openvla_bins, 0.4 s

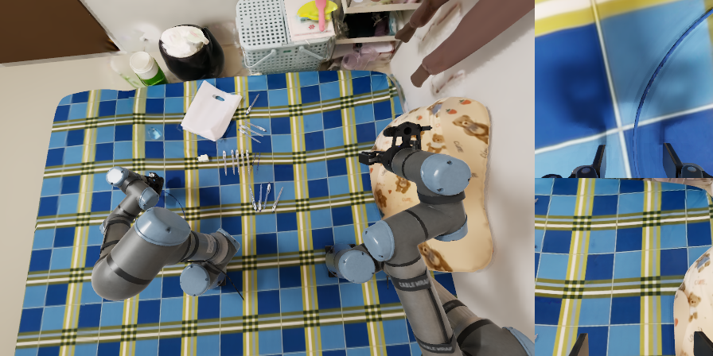R 351 -82 756, 0 -25 97, 99 -10 -3, 88. L -538 61 1164, 5 22 97, -14 97 -21, 52. Camera 1144, -4 -22 -97

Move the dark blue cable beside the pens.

128 128 128 128 128 128 255 129 128 130 128 128 128 150
